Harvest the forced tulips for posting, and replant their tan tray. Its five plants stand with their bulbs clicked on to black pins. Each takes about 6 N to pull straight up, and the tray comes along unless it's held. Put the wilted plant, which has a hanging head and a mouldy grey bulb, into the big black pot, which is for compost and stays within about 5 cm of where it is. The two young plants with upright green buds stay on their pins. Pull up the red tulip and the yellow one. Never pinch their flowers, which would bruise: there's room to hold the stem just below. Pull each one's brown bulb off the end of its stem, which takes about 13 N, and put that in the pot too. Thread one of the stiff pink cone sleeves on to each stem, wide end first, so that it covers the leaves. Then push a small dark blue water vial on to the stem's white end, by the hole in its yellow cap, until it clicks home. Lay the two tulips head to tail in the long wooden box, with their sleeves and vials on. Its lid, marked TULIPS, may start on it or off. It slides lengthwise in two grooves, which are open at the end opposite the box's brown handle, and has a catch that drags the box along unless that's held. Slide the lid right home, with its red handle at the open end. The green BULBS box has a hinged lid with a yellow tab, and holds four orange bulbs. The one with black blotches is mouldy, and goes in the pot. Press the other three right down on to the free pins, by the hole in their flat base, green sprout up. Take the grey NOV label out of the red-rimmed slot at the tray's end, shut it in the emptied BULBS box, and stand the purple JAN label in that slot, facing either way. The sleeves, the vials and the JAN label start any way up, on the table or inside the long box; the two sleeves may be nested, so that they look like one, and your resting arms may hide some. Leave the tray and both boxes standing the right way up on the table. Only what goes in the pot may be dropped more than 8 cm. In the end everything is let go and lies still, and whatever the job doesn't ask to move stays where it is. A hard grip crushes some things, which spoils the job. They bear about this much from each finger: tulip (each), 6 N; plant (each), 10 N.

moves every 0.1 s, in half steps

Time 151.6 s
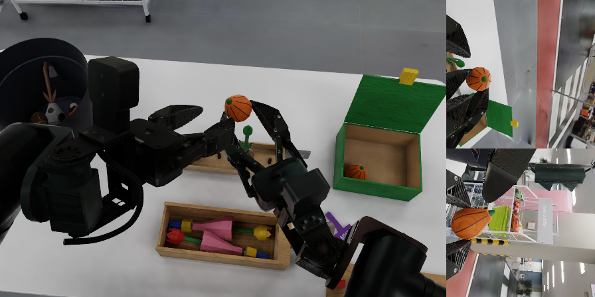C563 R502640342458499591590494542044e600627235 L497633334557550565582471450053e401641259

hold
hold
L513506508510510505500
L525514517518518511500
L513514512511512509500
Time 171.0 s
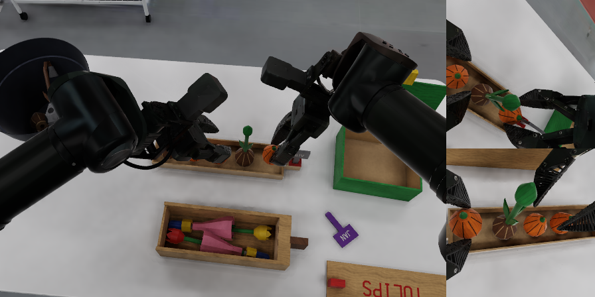C563 R523699346459590482516527595044e567605282 L498690351549580534551505414043e407626280

R498510507
R498504501
hold
R495508498
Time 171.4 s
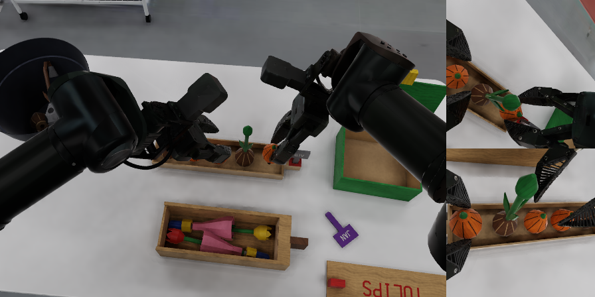C563 R523700347460590482516526595044e565606283 L498690351549580534551505414043e407626280

R497512497
R496514495
R496514495
R496518495
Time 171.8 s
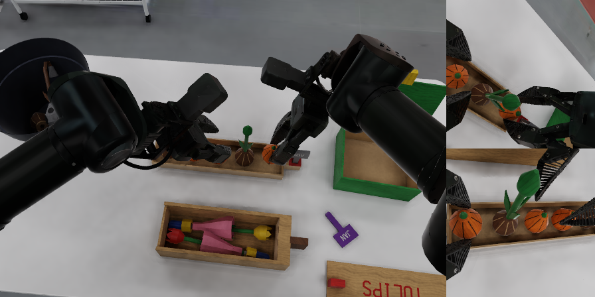C563 R523701348459589482516527595044e563606283 L498690351549580534551505414043e407626280

R496520495
R498520494
R497520492
R499520492
